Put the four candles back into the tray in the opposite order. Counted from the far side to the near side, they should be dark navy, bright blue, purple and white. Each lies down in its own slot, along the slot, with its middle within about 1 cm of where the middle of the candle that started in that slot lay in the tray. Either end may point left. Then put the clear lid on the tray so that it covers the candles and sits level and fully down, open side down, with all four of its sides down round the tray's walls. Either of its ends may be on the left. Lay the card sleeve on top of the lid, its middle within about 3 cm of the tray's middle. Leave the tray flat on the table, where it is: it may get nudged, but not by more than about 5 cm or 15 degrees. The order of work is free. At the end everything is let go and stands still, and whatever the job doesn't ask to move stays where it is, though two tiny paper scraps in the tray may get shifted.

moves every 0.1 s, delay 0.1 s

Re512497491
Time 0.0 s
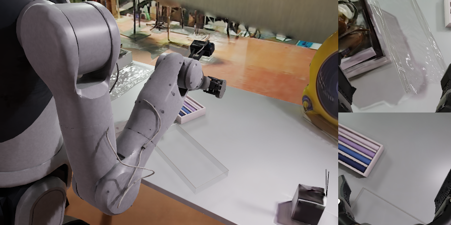C534 R527610453541556572588498452121e465605345 L409607539563559550560502420121e351601439

Re524493483
Re531490480
Re531488480
Re531486482
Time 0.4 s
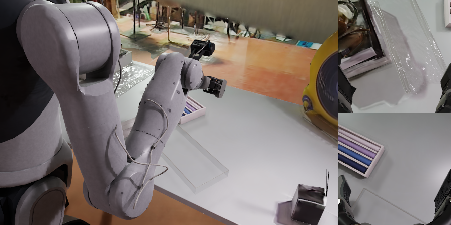C534 R527610453541556572587499451121e472603341 L409607539563559550560502420121e351601439

Re532485483
Re532483485
Re532481486
Re531480488
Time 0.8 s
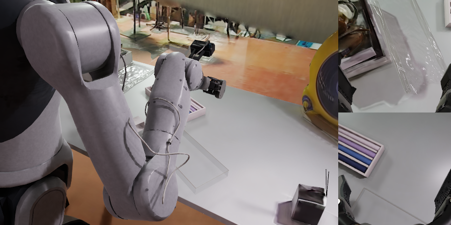C534 R527610453541556572587499451121e483597334 L409607539563559550560502420121e351601439

Re531478490
Re530477491
Re529475493
Re529474494
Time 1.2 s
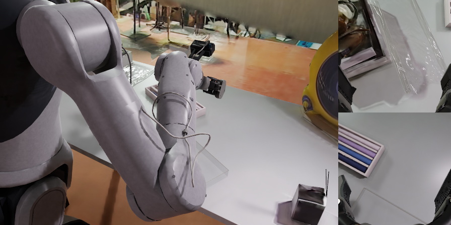C534 R527610453540556572587499451121e496587330 L409607539563559550560502420121e351601439

Re528473496
Re527472498
R502499499e526471499
R502499499e525469501
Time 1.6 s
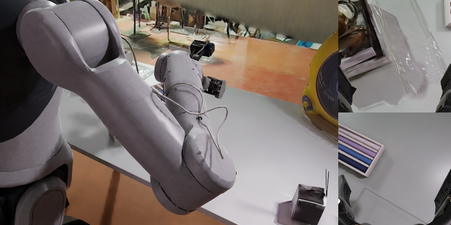C534 R527610453540556572588499452121e507576328 L409607539563559550560502420121e351601439

R502499499e524469503
R502499500e522468505
R503498500e521468506
R503497500e519467508
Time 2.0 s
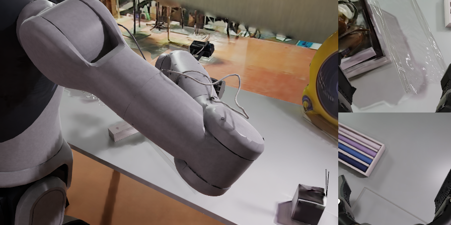C534 R526610453540557572588499452121e514566330 L409607539563559550560502420121e351601439

R504497499e518466509
R504497500e516466510
R505495500e515466512
R505494501
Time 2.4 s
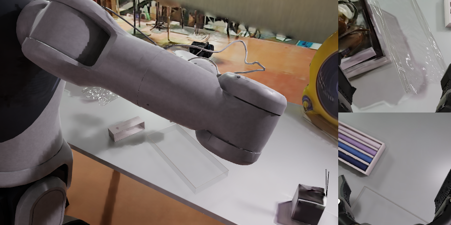C534 R526611452540557572588499452121e521554333 L409607539563559550560502420121e351601439

R505494501
R502497501
hold
hold
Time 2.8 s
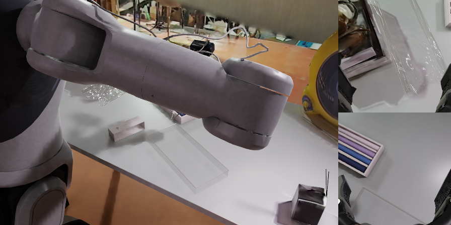C534 R527610453541556572588498452121e523550335 L409607539563559550560502420121e351601439

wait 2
R495504506501506506460 L506501499504507502500
R490509512501512511460 L513503497507514505500
R484510518502512513460 L515505496508517506500
R482510519503512513460 L515504496509517506500e470491517
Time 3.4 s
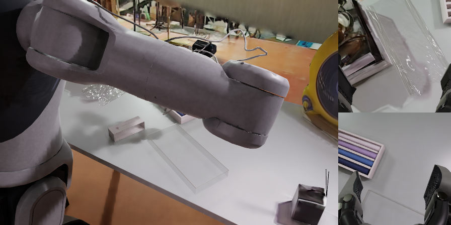C534 R526612455543560567581507442085e524552340 L412608538567558545549510414121e348601441

R483510518503513513460 L515504497509517506500e466488521
R485509517501514512460 L514508496508517507500
R489506518501516512475e509479549 L515508495508517507500
R490506520501517512488e502496542 L516505496509517506500e478485524
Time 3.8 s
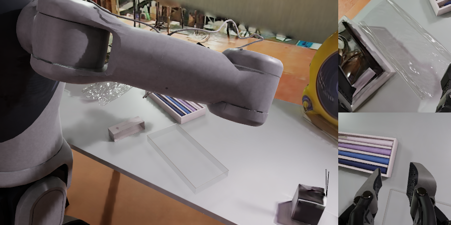C534 R519617460542566562567524430032e526552352 L419609537573559536526525407121e338597449

R486508521502516513500e497510535 L518505497509517506500e476482527
R483508521503513513500 L517508496509517507500
R484510518502513514500 L521508494509517506500
R484511517502513514500 L522508495509517506500e492482529
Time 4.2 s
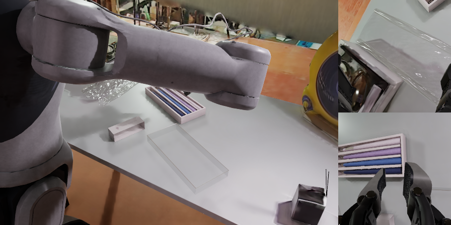C534 R514621468542574553541537417024e525555366 L427612535576560524498540408121e333591459

R484510518503513513500e494505526 L524508495509517504460e488479531
R484511517502514513500e495499528 L523510496511517503460
R487508518502514511500 L526512494511517501460
R486508519502514510500 L527512494510517500460e500479529
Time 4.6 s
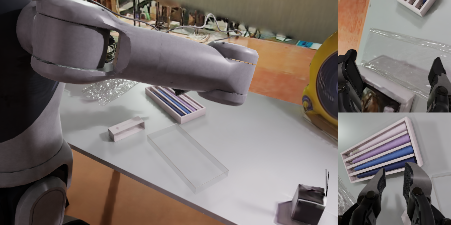C534 R509625473538579548519544412024e523558375 L436615533579560516477551417084e331585468

R484510517501516510500 L528513494510517500467e502476532
R484511517501517509500e486506529 L527515495511517502481
R484510518502517509500e485505529 L531515493511517502494
R485509517501516507500 L533513493511517500500
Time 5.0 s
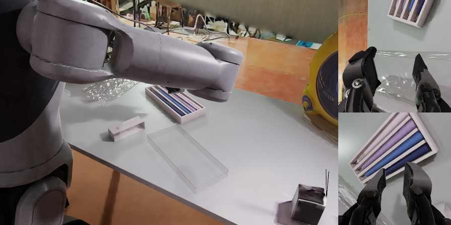C534 R504629481538583540488547413024e517562386 L449620530581558504457564436046e336578479

R485509517501517508500 L534513492510517500500e527489522
R483511517501517509500 L532514493510517500500e530489521
R483511517501517509500 L533513494511517500500
R483511516501517508500e481502525 L533514494511517501500
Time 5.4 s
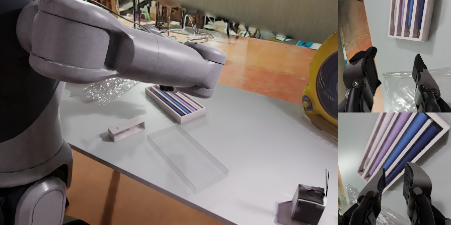C534 R500633486538587533465546419024e511565394 L460625527582557494446572455045e345575486

R483510516501517508500e481499525 L525513495506510501500
R486508517501516508500 L517512498502503500500
R485509517501517508500 L512513499
R484510516501517508500 L512513498
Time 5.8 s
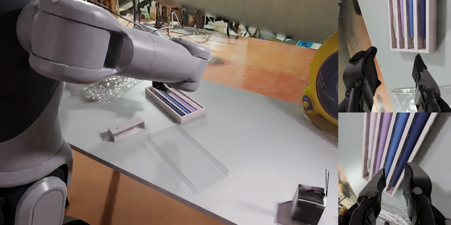C534 R495637492534590525441542431024e503566403 L469630525581558488442574468045e356574488

R482511516500517509500 L508507499
R484510515500517509500e477496521 L503502499
R489506510500510505500e487493514
R497507505
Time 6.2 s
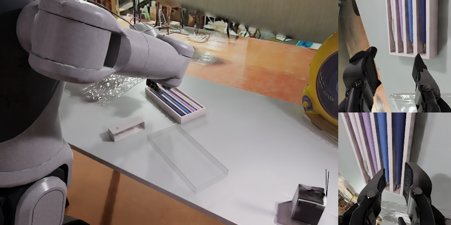C534 R489641498528594518421534448024e495567411 L471633525581558488442574468045e359575488

R499511502
R499513499
R499508499
R499507500
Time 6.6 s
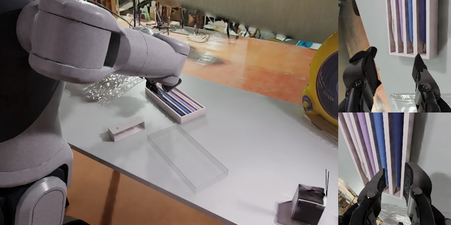C534 R489644498529594518421534448024e493567412 L471633525581558488442574468045e359575488

R499507501e500496502
R498508500e500496503
R501506500
R500506501
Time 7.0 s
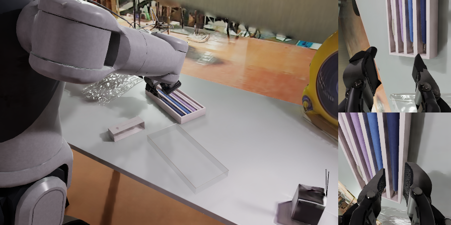C534 R489647498529594518422534448024e492567413 L472633525581558488442574468045e359575488

R499506500
R499504500
hold
hold
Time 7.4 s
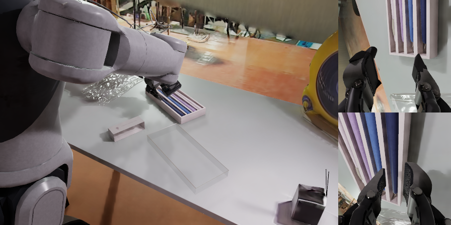C534 R489649498529594518421534448024e491567413 L472633525581558488442574468045e359575488

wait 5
R499506500
R499512500
R499515499
R499515499
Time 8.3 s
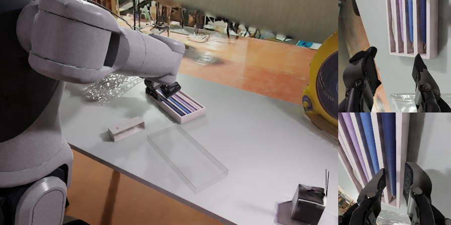C534 R489652499529594518421534448024e490568413 L472633525581558488442574468045e359575488

R500511499500500500476
R500507500500500500476
R501502500500500500487
R500501500500500500493
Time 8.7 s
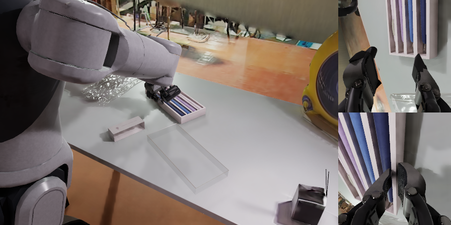C534 R489655499529594519421534449008e488569413 L472633525581558488442574468045e359575488

R500501499500500501493
R500500499500500501493
R496500493500496500493
R492500488500492500493
